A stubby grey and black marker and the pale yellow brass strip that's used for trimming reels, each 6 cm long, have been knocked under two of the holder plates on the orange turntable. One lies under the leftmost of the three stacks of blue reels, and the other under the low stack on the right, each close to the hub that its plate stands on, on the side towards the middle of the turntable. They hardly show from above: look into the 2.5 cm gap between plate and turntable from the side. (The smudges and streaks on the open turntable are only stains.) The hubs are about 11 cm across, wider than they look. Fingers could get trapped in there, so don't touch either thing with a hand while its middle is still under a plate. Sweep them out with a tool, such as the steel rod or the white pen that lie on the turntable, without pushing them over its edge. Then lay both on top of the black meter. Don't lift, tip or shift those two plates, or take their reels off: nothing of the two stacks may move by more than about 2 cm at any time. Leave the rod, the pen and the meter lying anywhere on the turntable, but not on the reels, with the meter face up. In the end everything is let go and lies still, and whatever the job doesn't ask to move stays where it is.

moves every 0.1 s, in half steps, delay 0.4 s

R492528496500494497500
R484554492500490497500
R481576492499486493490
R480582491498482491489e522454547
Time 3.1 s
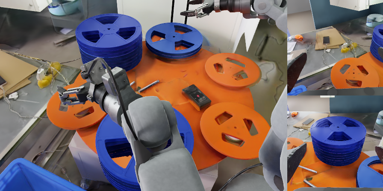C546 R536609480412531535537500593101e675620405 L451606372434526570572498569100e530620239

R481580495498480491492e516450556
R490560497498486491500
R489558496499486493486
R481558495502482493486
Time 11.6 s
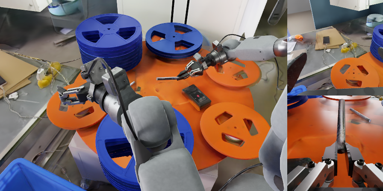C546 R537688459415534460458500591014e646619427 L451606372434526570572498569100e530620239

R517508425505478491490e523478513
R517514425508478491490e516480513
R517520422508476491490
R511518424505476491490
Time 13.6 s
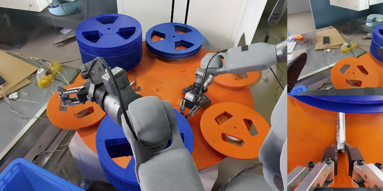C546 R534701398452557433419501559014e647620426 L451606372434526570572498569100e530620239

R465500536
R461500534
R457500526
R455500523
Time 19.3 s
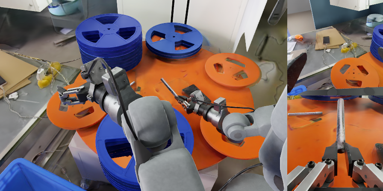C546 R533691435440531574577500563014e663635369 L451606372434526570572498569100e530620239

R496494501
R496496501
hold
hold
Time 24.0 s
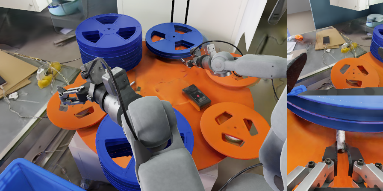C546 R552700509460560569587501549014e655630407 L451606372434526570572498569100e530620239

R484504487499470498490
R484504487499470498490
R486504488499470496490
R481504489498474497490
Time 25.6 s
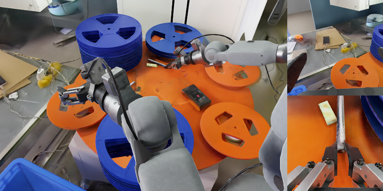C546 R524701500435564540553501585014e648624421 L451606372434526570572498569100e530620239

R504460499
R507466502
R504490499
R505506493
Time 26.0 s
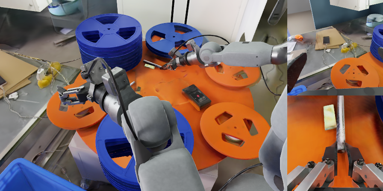C546 R519701498435565539553501585014e644625421 L451606372434526570572498569100e530620239

R505506496
R503506495
R505506496
R505506496
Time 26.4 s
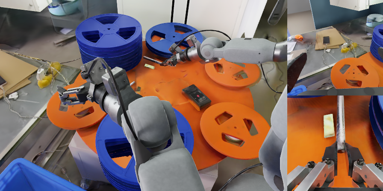C546 R519695498435565540553501585014e646624422 L451606372434526570572498569100e530620239

R505506496
R505506496
R505506496
R505504496
R503502498
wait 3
R506490482
R514480463
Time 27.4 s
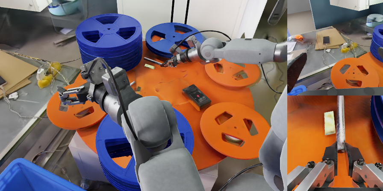C546 R520696498435565539553501585014e647624421 L451606372434526570572498569100e530620239

R502474442
R488472433
R480476442
R465492446501498504490
R455508449e478514492
R456514451e476510496
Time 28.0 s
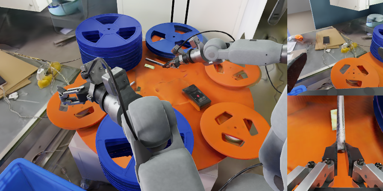C546 R522693491436565540553501585014e651624419 L451606372434526570572498569100e530620239

R460526466
R463542476
R470546475
R484528490
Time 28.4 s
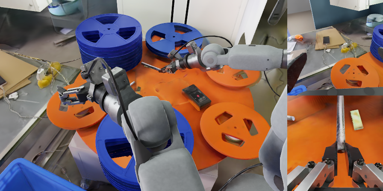C546 R516693480435565540553501585014e650627416 L451606372434526570572498569100e530620239

R492512503
R494506505503500500514
R493504501501500502507
R496500498500500500515
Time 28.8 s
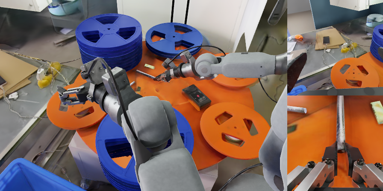C546 R510700474434565539552502585014e645629414 L451606372434526570572498569100e530620239

R498498497500500500509
R496480501500498500507
R497460505
R492452535502496503507
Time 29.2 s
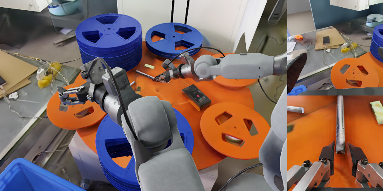C546 R510701475434564540553501585022e644630414 L451606372434526570572498569100e530620239

R485454555503492508507
R487462564505494506505
R489476573504496505508
R485488568504494505507
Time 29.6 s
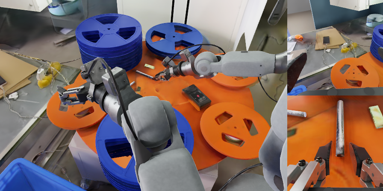C546 R509697476434564539551501586030e644629415 L451606372434526570572498569100e530620239

R492494570505494503505
R495498545
R495510532503498500500
R492518525
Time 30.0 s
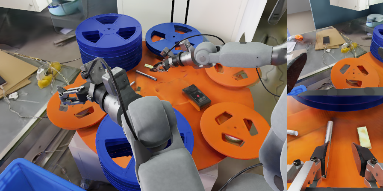C546 R507691487429560536547502588038e643625421 L451606372434526570572498569100e530620239

R495522522501498502500
R494516518
R494514515500498500500
R492510512
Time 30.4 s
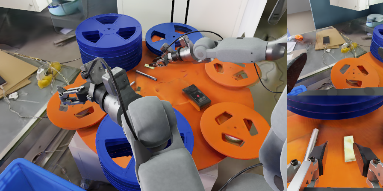C546 R506691495427558536544501590041e639623425 L451606372434526570572498569100e530620239

R494508512501498502500
R493508511
R494510512501498502500
R492504506
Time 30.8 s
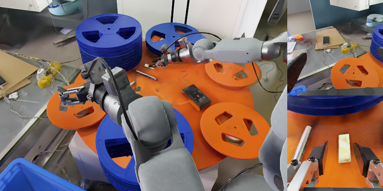C546 R505695499426558535543501590041e636623426 L451606372434526570572498569100e530620239

R495502504
R494498499
R494496499
R494496499
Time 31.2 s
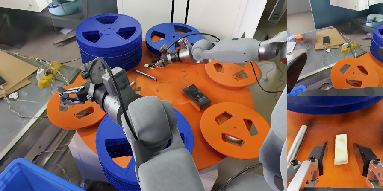C546 R505697501425557534542501591041e633623426 L451606372434526570572498569100e530620239

R494498499
R494498499
R494498499
R494498499
R494498499
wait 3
R497510502
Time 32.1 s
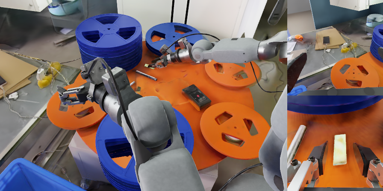C546 R505697501425557534542501591041e633623426 L451606372434526570572498569100e530620239

R491520505
R495524504
R500520503
R504514505500500500494
R501510502500500500494
R503510500499500498460
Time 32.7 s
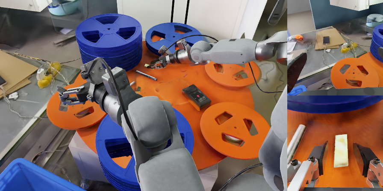C546 R503699501425556534541501591041e630623426 L451606372434526570572498569100e530620239

R504508499499500498462
R507508499500500497474
R507508499500502497478
R507508499499502498478
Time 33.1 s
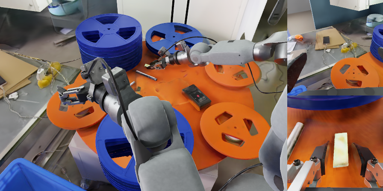C546 R503701502424556534541501591031e628623426 L451606372434526570572498569100e530620239

R506508498499500498478
R508498497
R510488497
R519470495
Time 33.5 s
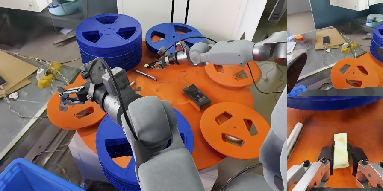C546 R502701502425556534542501591022e628623426 L451606372434526570572498569100e530620239

R525456493
R518470493
R506488495
R505502496
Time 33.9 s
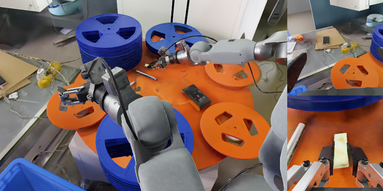C546 R503699501425557534541501591022e630623426 L451606372434526570572498569100e530620239

R504504499
R506504501
R506504501
R506504501
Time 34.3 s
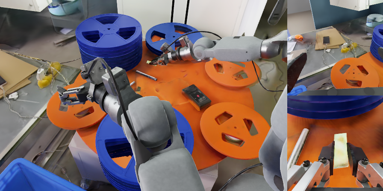C546 R505694500425556534541501591022e635622427 L451606372434526570572498569100e530620239

R506504501
R506504501
hold
hold
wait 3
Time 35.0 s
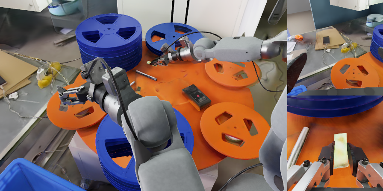C546 R506694500425557534541501591022e636622427 L451606372434526570572498569100e530620239

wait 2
R518498481500496500490
R533496461500490500490
R547494447500484500490
R545488441500482500490
R545488444500482500490
R544488442501480502490
R548488441500480500490
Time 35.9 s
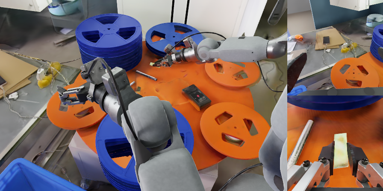C546 R511694496424557530537501593022e642621426 L451606372434526570572498569100e530620239

R548490444500480500490
R544488442500480500490
R548490441500480500490
R546490443500482500490
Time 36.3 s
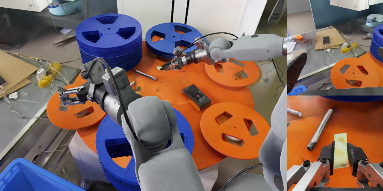C546 R520692485420557520525500597022e655616427 L451606372434526570572498569100e530620239

R548492444500482500490
R547492440498480501490
R548496444500480500490e537472496
R550500445499482498490e533474494
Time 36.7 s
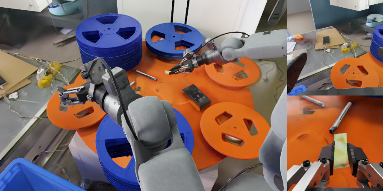C546 R530689474418557510512500599022e665609427 L451606372434526570572498569100e530620239

R549502443499482498490
R549504446500482500490
R528504465500488500490
R524512473500492500490
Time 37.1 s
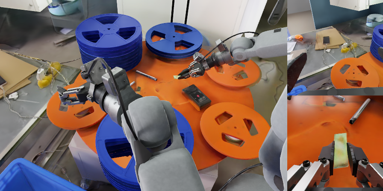C546 R539688463418557498498500600022e673603428 L451606372434526570572498569100e530620239

R522514473500492500490
R528522470499492498490
R523518477500494500490
R519516482500494500490
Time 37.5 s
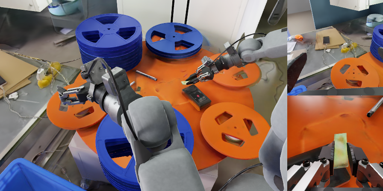C546 R547688454418557490489501599022e678598427 L451606372434526570572498569100e530620239

R516514485
R513512487
R511510488500498497490
R507512492
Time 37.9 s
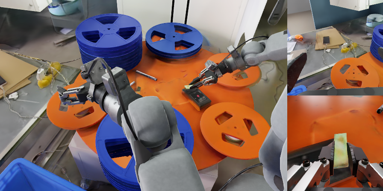C546 R551691450418556486484501599022e679597427 L451606372434526570572498569100e530620239

R502514496
R499518498
R496508501
R498504501
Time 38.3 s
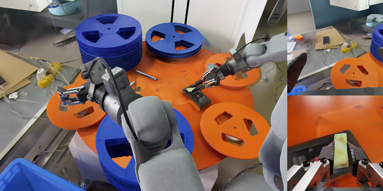C546 R553693448419557485482501598022e680597426 L451606372434526570572498569100e530620239

hold
hold
hold
hold
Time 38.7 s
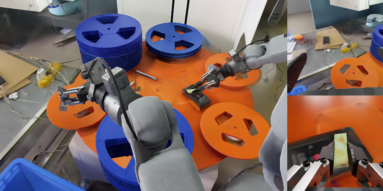C546 R553695447419557485482501598022e679598426 L451606372434526570572498569100e530620239

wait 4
R502500499500500500515
R502496499500500500515
R488482494500500500514
R476470489500500500505
R451466483
R434470478
R422470473
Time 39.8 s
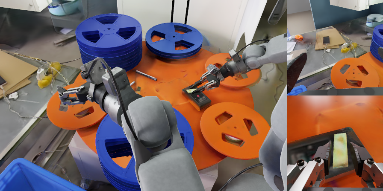C546 R553695447419557485482500598033e679598426 L451606372434526570572498569100e530620239

R449478481
R451482483
R439488482
R422480473
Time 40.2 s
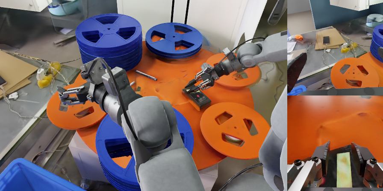C546 R544691444420558485483501598036e677600426 L451606372434526570572498569100e530620239

R449482484
R450484486
R439492482
R422486473
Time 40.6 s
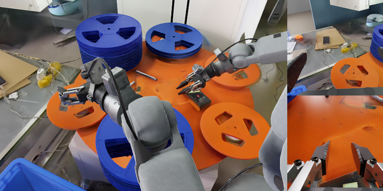C546 R534689440420558485482501598036e673605426 L451606372434526570572498569100e530620239

R453488486
R453490489
R441496483
R422492473
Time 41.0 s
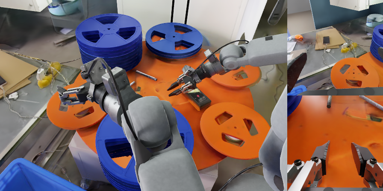C546 R523688436420558485482501598036e666611425 L451606372434526570572498569100e530620239

R452494487
R454496491e464526487
R443502486e455532485
R423496474
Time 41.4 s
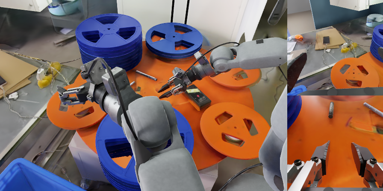C546 R512688432420557485482501598036e659617424 L451606372434526570572498569100e530620239

R453496489
R456502489
R444512488500502500500
R433508477
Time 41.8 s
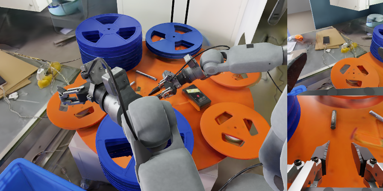C546 R501688429419557485482501598036e650622422 L451606372434526570572498569100e530620239

R454504488
R468510495
R469514496
R470512491
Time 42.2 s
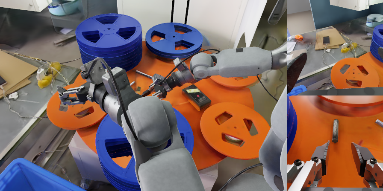C546 R491690425419557485482501598036e641626420 L451606372434526570572498569100e530620239

R473508496
R478506497
R482504499
R483502498
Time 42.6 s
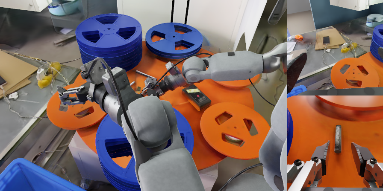C546 R484693423419557485483501598036e634629418 L451606372434526570572498569100e530620239

R486502498
R485500497
R486500498
R489498499
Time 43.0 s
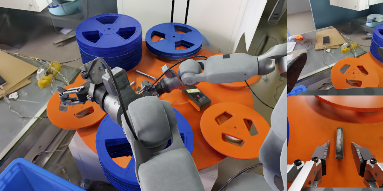C546 R481696422419557485483501598036e630630417 L451606372434526570572498569100e530620239

R493496501
R495494504
R495492504
R496492501
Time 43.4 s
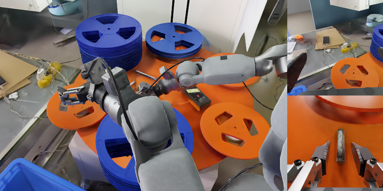C546 R479697421419557485483501598036e627630417 L451606372434526570572498569100e530620239

R496492501
R496492501
R496492501
R496492501
R496494501
R498496501
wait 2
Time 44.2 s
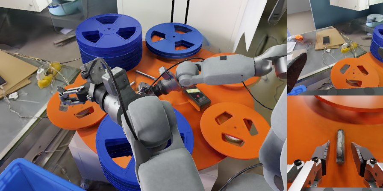C546 R478697421419557485483501598036e627630416 L451606372434526570572498569100e530620239

R493508501500504500500
R486518498
R491524495
R498524501
R502518503500502500492
R502512499500502500492
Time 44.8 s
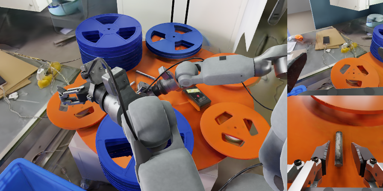C546 R477697421419557486484501599036e626630416 L451606372434526570572498569100e530620239

R503508498500500500466
R505508496499500498470
R506508498499500498481
R506508498499500498488
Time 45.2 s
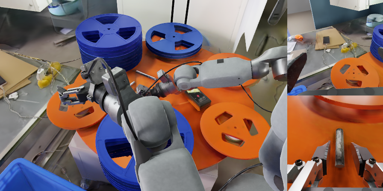C546 R476700421418557487485500599032e624631415 L451606372434526570572498569100e530620239

R506508498499500498488
R505508496499500498488
R506498498
R509488498
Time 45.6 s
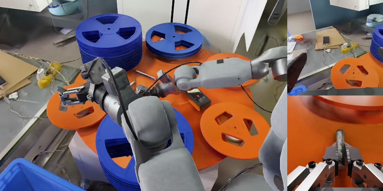C546 R476700421418556487485500599012e624631415 L451606372434526570572498569100e530620239

R518470501
R527460502
R518472501
R508490497
R505504496
R507508499
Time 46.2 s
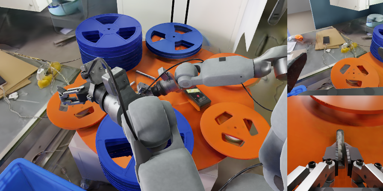C546 R478696421419557487485501599012e626631416 L451606372434526570572498569100e530620239

R507506499
R507506499
R506506501
R506506501
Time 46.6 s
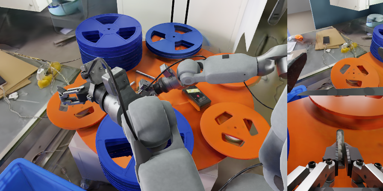C546 R479693421418556487485501599012e629630416 L451606372434526570572498569100e530620239

R506506501
R506506501
R506506501
R506506501
R506506501
R503504500
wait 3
R527500504
R552498510
R570496514500502500490
R569488509501504502490
R570488508
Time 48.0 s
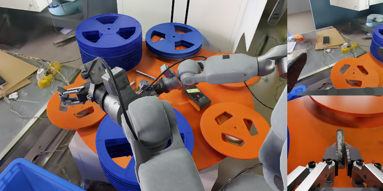C546 R480693421419557487485501599012e631630416 L451606372434526570572498569100e530620239

R570486508500502500490
R570486511
R567486510501502502490
R569488509500504503490
